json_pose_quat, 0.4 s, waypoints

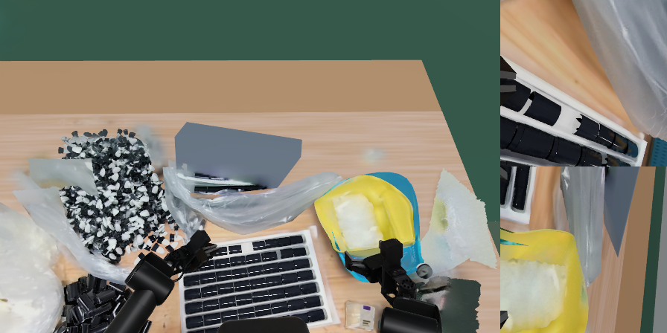R 361 -329 253, 79 22 -57, 27 -96 -1, 107. L 414 130 63, 41 -59 -70, -82 -57 0, 6. Camera 70 32 1251, 50 -3 -87, -2 -100 2
{"right": {"position": [0.361, -0.329, 0.253], "rotation": [0.065, -0.877, -0.118, -0.460], "gripper": 0.107}, "left": {"position": [0.414, 0.130, 0.063], "rotation": [0.179, 0.817, -0.427, 0.342], "gripper": 0.006}}

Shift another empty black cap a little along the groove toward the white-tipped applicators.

{"left": {"position": [0.412, 0.139, 0.065], "rotation": [0.175, 0.821, -0.422, 0.342]}}
